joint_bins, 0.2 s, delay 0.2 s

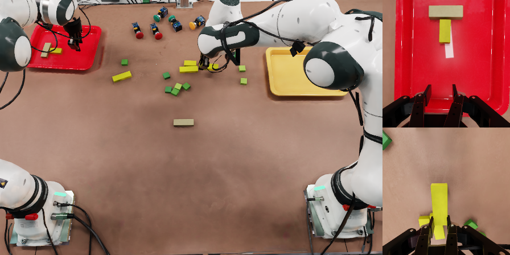R joints 35 39 2 -96 15 144 121, 551 -64 59, 0 22 -97, -100 8 2, 27. L joints -19 37 14 -96 2 134 -94, 676 490 63, 2 17 -99, 100 -7 1, 44. Camera -179 -14 1016, 41 0 -91, -2 -100 -1

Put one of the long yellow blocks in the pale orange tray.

120 120 128 115 131 132 116 0 127 125 123 125 120 130 127 127
